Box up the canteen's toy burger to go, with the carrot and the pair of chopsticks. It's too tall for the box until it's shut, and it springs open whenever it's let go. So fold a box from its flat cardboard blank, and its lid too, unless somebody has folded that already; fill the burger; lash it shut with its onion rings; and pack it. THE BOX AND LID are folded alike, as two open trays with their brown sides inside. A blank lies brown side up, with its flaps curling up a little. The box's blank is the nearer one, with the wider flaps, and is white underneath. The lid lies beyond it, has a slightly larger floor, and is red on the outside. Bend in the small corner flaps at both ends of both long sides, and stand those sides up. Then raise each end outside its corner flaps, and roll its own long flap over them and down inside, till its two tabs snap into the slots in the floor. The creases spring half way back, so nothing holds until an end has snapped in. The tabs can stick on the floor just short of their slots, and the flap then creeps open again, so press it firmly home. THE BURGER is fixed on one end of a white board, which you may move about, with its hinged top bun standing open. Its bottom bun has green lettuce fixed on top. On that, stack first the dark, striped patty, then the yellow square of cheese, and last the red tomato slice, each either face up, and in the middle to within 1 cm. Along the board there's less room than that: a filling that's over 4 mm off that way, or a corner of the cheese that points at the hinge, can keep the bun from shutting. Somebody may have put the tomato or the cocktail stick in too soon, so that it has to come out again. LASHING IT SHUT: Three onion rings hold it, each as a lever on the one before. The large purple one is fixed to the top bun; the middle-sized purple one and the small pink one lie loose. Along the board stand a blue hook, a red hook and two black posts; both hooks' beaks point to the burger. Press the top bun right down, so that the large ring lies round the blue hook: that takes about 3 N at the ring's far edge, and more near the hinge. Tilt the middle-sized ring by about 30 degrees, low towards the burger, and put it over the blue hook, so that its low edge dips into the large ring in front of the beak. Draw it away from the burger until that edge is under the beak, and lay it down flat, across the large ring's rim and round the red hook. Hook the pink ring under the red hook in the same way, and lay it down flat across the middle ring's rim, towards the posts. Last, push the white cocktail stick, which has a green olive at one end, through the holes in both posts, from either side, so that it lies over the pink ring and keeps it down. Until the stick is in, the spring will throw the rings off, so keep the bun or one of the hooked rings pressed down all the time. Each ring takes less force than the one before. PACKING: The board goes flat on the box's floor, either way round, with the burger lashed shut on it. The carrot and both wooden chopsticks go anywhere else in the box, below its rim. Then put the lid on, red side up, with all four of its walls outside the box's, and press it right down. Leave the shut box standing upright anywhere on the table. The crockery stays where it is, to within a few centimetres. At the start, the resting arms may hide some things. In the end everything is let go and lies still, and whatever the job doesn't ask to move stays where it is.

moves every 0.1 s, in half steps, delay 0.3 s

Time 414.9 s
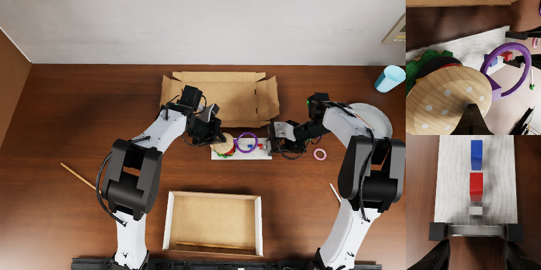C564 R561712339443582499501501600045 L521699341570571498571430499000

R504502500 L496506500
R504502500 L496506498
R504502500 L496506498
R504502502 L496506498
R504502500 L496506498
R504502500 L496506498
R504502500 L496506498
R504502500 L502512500
R504502500 L508520500
R504502500 L514526497498500504500
R504502500 L516530497498498506500
R504502500 L510524497498498506500
R504502500 L508524496498498506500
R504502500 L504526498500498506500
R504502500 L502526500500498506500
R504502500 L500528500500498508500
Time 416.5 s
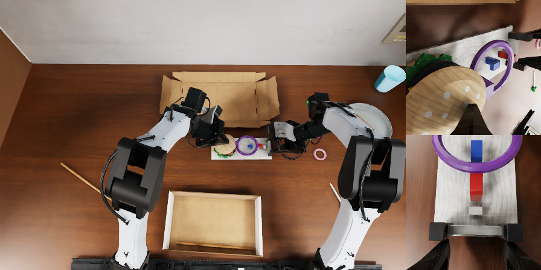C564 R561712339443582499501501600045 L524702341570571497571430500000

R504502500 L500534500500498508500
L500538500500498508500
L496530498500498508500
L490526501499498510500
L484524503499496510500
